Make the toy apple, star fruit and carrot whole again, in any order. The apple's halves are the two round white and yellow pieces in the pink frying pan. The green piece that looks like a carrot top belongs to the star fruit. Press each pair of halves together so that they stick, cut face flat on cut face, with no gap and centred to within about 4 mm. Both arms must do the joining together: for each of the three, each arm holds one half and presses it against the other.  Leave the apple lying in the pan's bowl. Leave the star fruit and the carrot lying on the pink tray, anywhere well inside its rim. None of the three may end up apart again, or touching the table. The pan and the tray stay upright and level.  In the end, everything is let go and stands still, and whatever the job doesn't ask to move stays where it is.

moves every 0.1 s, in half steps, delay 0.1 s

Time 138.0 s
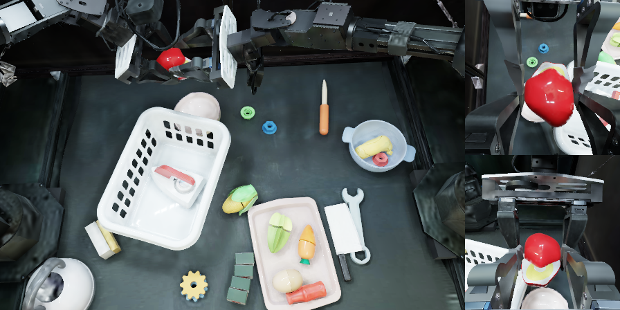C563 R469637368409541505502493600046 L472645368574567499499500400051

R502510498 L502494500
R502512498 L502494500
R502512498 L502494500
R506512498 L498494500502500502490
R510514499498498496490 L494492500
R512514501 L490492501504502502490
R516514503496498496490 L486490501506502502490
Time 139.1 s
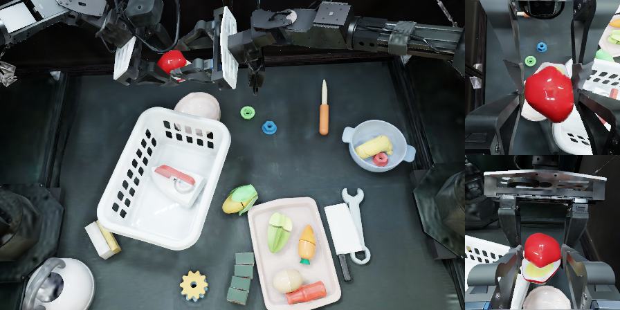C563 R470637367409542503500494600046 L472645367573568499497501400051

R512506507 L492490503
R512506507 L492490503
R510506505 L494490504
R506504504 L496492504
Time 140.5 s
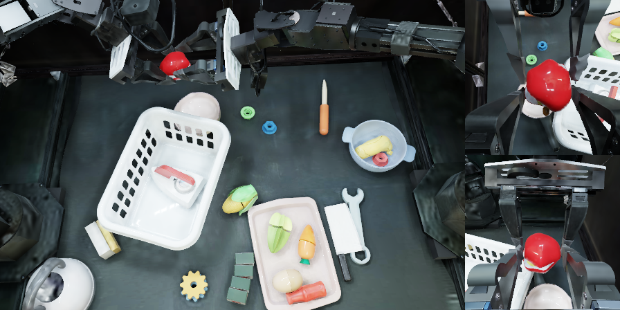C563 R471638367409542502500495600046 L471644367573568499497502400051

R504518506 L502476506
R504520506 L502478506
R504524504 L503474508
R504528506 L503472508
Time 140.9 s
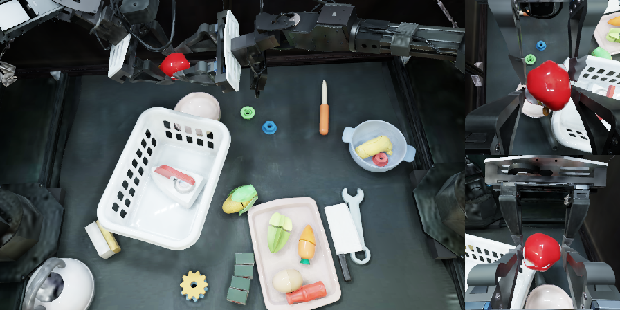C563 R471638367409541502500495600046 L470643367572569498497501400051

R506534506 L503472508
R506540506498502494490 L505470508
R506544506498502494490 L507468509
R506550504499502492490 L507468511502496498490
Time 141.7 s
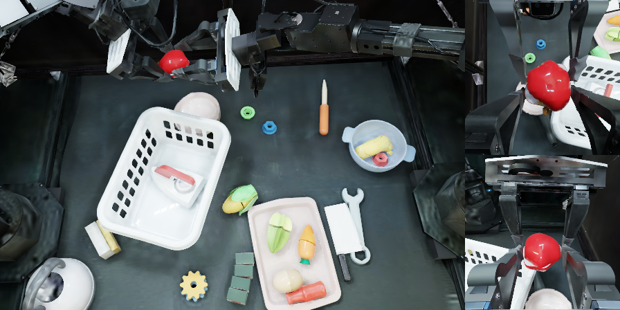C563 R471636367408538503501494600046 L470641367571571498497501400051

R500510500
R500508500
R500510500
R500508500 L500498502500498500514
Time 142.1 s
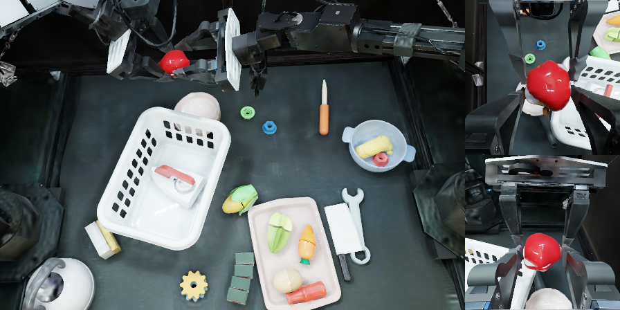C563 R471636367408538503501495600046 L470641367571570498496501400051

R500510500 L500500502498498500511
R500510500 L484484503500498500508
L468476504
R496500500514494501490 L452478503496498506500
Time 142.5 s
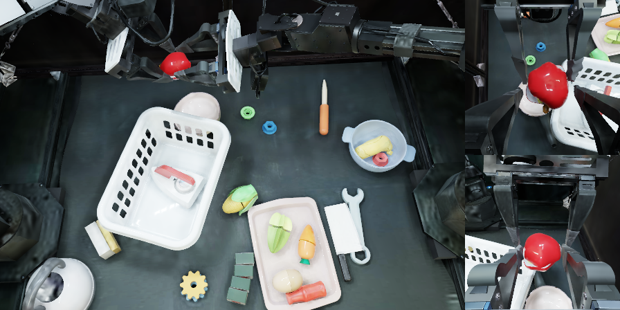C563 R471638366408539503501494600046 L469639366572569498497501400061

R494500500528488500490 L446486504491496509500
R494500500536484498490 L454516505487496513500
R496500500534484498490 L466540504485496515500
R494494502526488500490 L478544504485496513500
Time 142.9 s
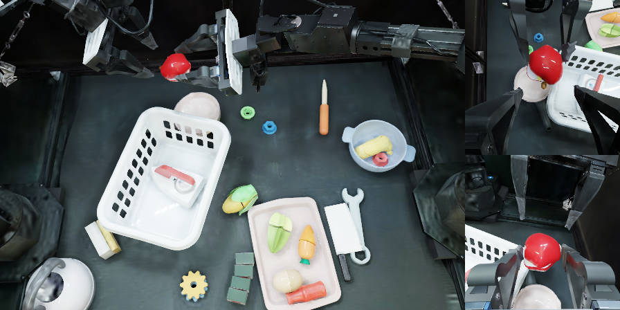C563 R471639366408540503493479597046 L461637367569572497499497400061

R494490504522490501490 L480550503485496515500
R494488504520490503490 L482552501485496513500
R496486504518492503490 L484552499485496513500
R496488506516494503490 L486548497485496511500
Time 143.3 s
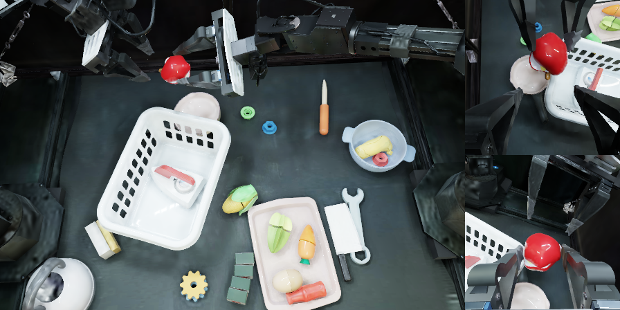C563 R471640366409541501487467593046 L459641367566575494501491400061

R496488506514494503490 L486542497487498511500
R496488506512496503490 L488540499489498511500
R493486508522492501490 L488534499491498509500
R493488508532486500490 L492528499491500507500
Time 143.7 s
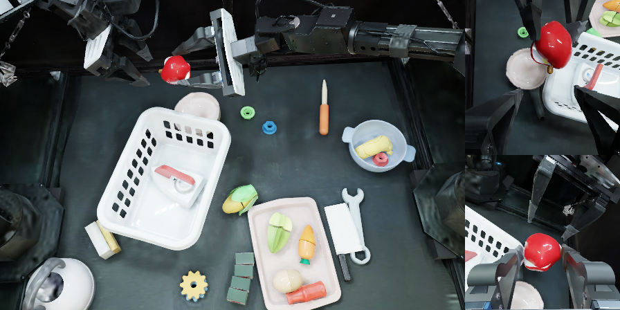C563 R471640365409541501483460590046 L458645367564577492502488401061

R494488506540482501490 L492524499494500506500
R494490504542480501490 L494522500494500506500
R494488506542482503490 L494520500496500506500
R493488508542482503490 L494520500496500506500
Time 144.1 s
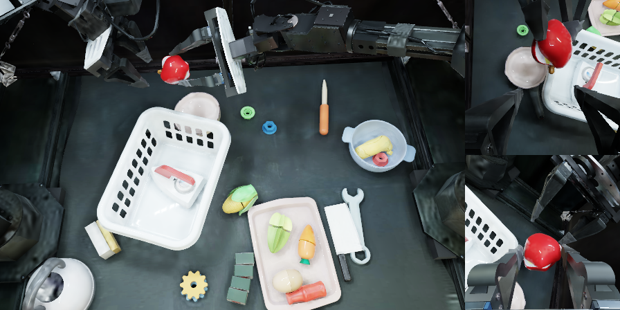C563 R470640365409542500473441576046 L457646367563577491503487401061

R494490506540482501490 L494516500
R494488506540482501490 L498510498
R494488506542480503490 L498506500
R494488506542480503490
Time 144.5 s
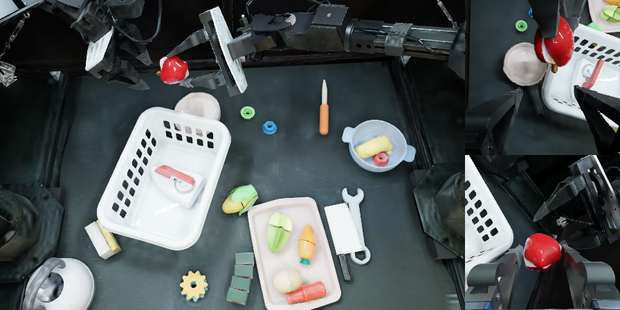C563 R470641365409542499465425557046 L457648367561578490503485401061

R493488508542480503490
R493488508542482503490
R494486506542482503490
R494486506542482503490
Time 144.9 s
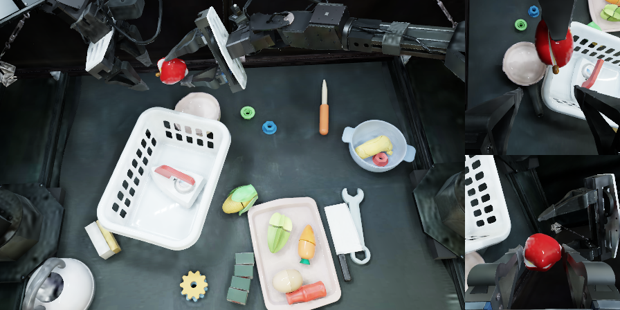C563 R469641365410543498459415532046 L457648367561578490503485401061

R494486506528488502490
R494484504514494503490
R496484506506498502490
R496486506504498502490
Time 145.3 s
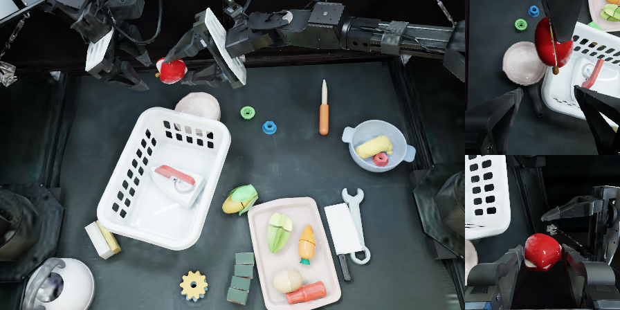C563 R469641365410543498457412518046 L457648367561579490503485401061

R496486506
R496484506
R498488506
R498494504
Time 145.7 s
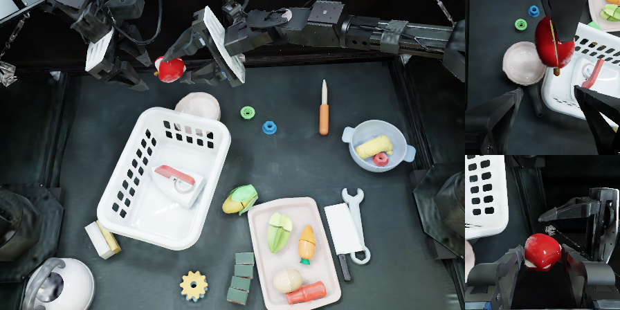C563 R469640365410543497457411517046 L457648367561579490503485401061

hold
hold
hold
hold
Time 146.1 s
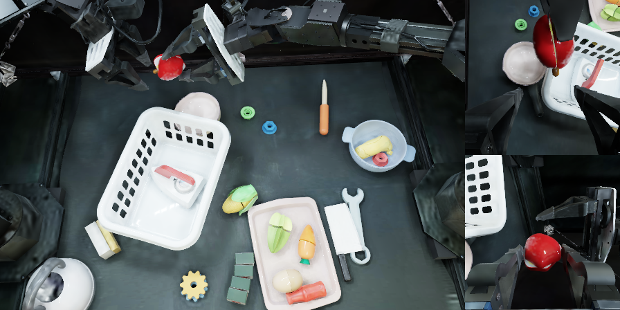C563 R468640365409542498458411517046 L457648367561579490503485401061

hold
R502518504486500495490
R505536510473502488490
R507550515463504483490
R507552515461504479490
R507552515463506479490
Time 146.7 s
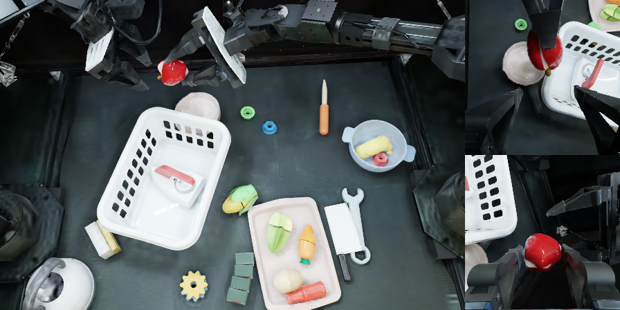C563 R469646367413548492452418532046 L457648367561579490503485401061

R507550513463506477490
R507552513463506477490
R507552513466506476490
R505556512466508476490
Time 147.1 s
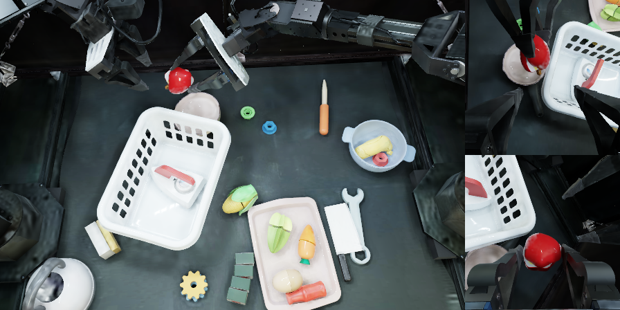C563 R470655369419557483444435551046 L457648367561579490503485401061

R505556512468510474490
R505562508468510472490
R506566506470510470490
R502574504472508472490
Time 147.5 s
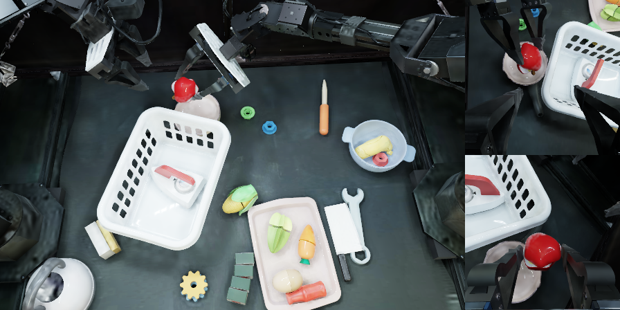C563 R471666371428565475438457566046 L457648367561579490503485401061

R500574502476508472490
R500558500481506481490
R498548496485504483490
R498542496489504487490
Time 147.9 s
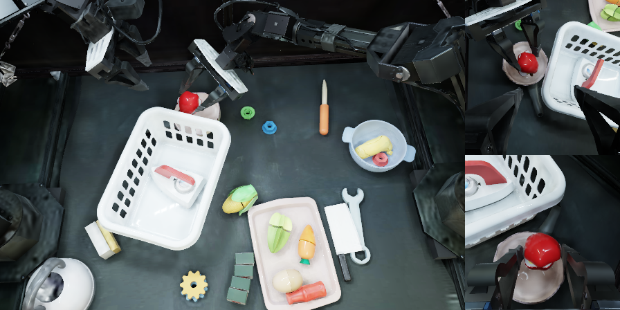C563 R472678372437571468436476573046 L457648367561579490503485401061

R496540494491504487490
R497536492491504489490
R497526492493502491490
R497514492494502494490
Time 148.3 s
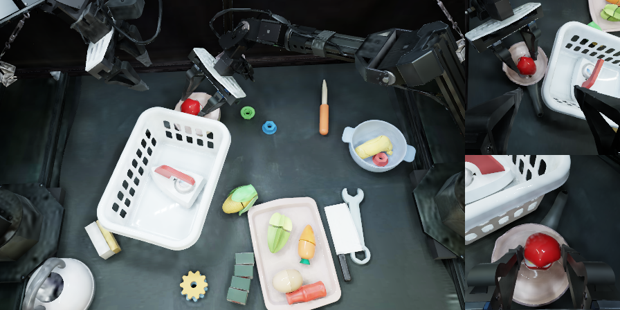C563 R472686372442574466436484576046 L457648367561579490503485401061

R495510492
R497508492
R497510490
R497506490
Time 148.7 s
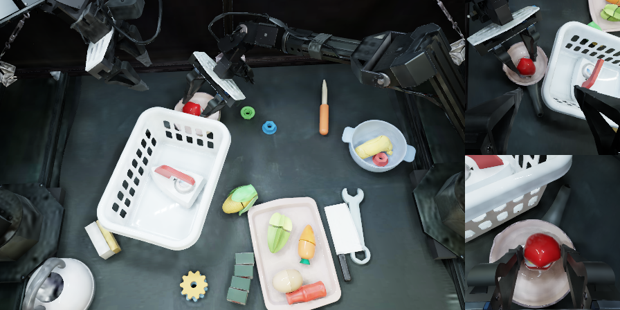C563 R472689373443575466436487576046 L457648367561579490503485401061

R497506490
R497510490
R497508490
R497506488
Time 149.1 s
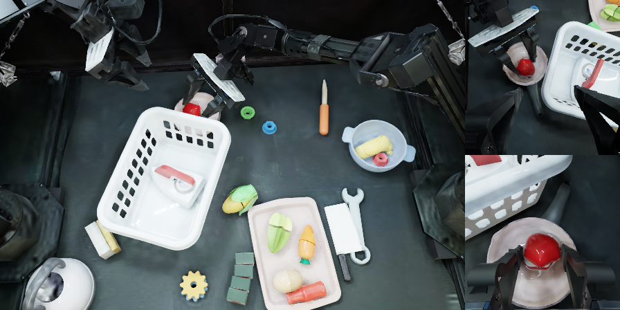C563 R472690373443575466437487576046 L457648367561579490503485401061

R497502488
R499502488
R499502488
R499502488
R499502488
R499502488
R499502488
R501502490
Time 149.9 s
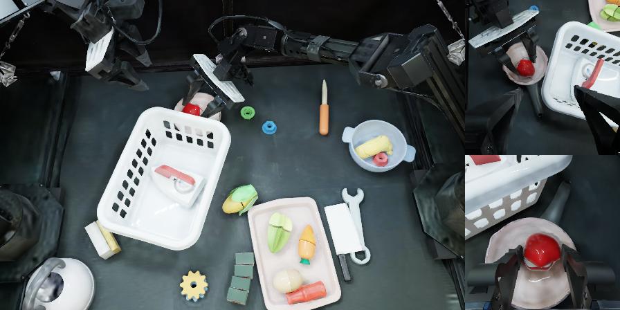C563 R471691373443575466437487576046 L457648367561579490503485401061

R501502492
R501500492
R500500494
R500500494
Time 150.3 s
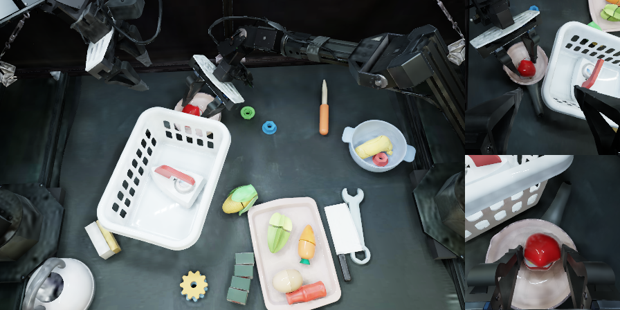C563 R471691372443574465437487577046 L457648367561579490503485401061

R500500494500498500514
R500500496500498500511
R500498496500498500507
R500496504
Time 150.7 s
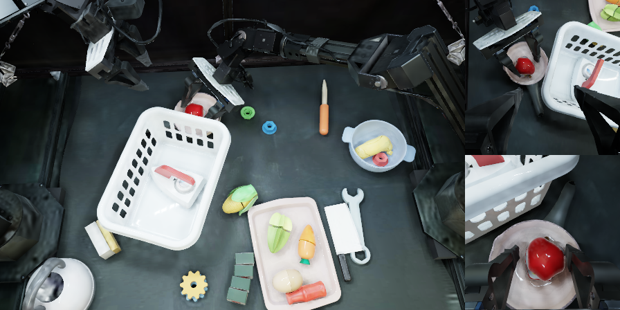C563 R471692371444575464436488576056 L457648367561579490503485401061

R501496510
R501494512
R507480515
R515468517
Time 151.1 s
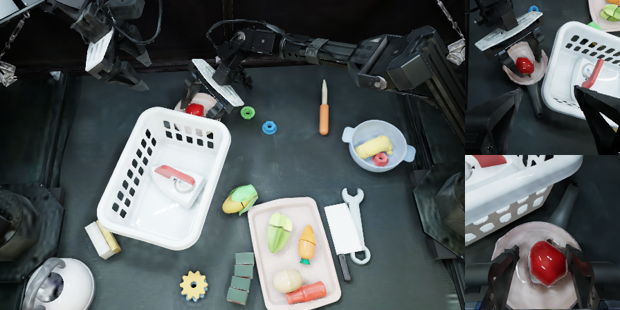C563 R471692370444575464435488575056 L457648367561579490503485401061

R527442516
R537418513
R544396505
R546392499
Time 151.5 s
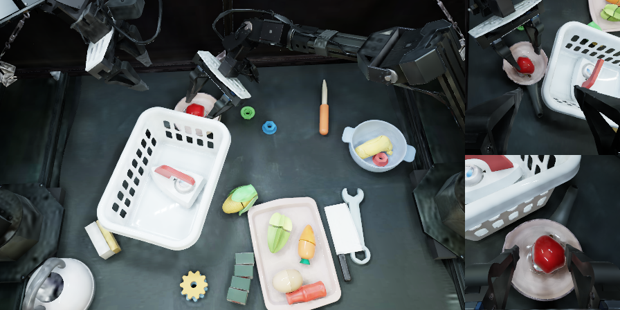C563 R476684371445575464435489575056 L457648367561579490503485401061

R548390495
R550390495
R534424498
R518458501
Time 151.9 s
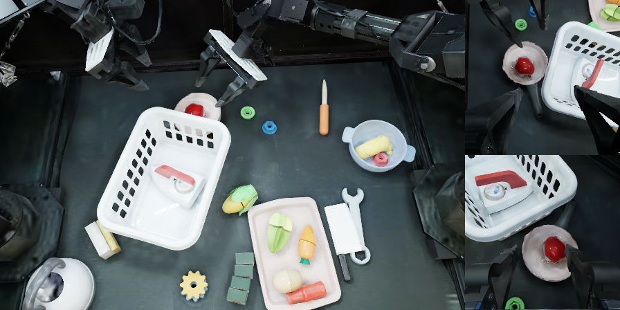C563 R483668370444575464435488575056 L457648367561579490503485401061

R506484502
R504488502
R502488504
R502494502
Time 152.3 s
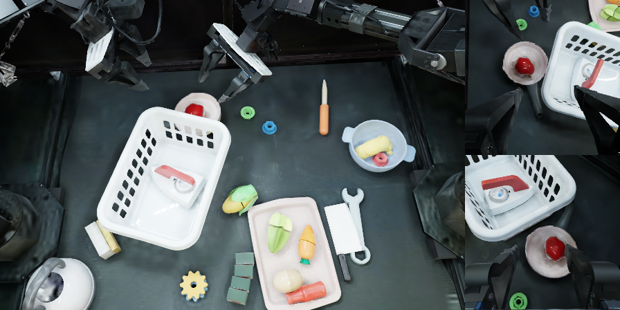C563 R485665370444575464435488575056 L457648367561579490503485401061

R500496502
hold
hold
hold
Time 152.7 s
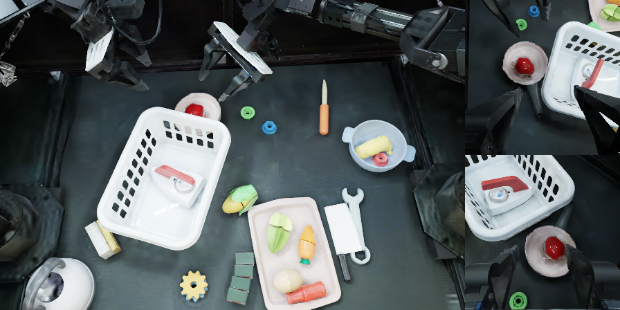C563 R485664370444574464436487576056 L457648367561579490503485401061

hold
hold
hold
hold
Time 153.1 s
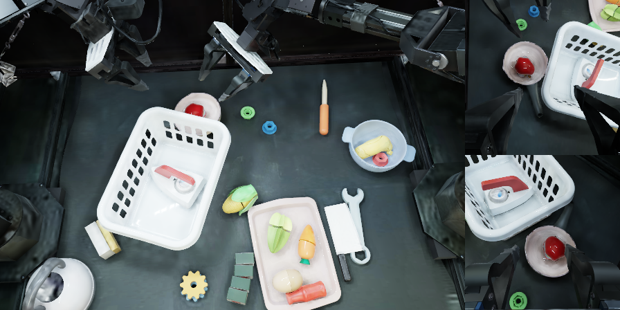C563 R485664370444574464436487576056 L457648367561579490503485401061

hold
hold
hold
hold
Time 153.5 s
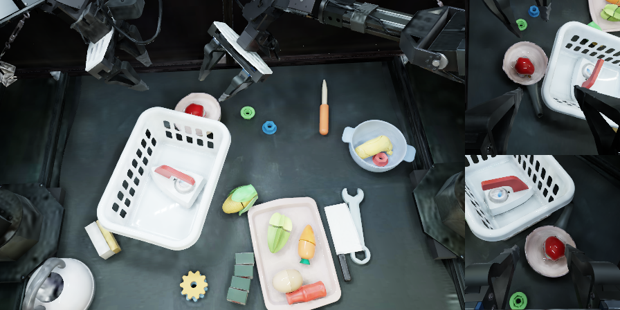C563 R485664370444574464436487576056 L457648367561579490503485401061

hold
hold
hold
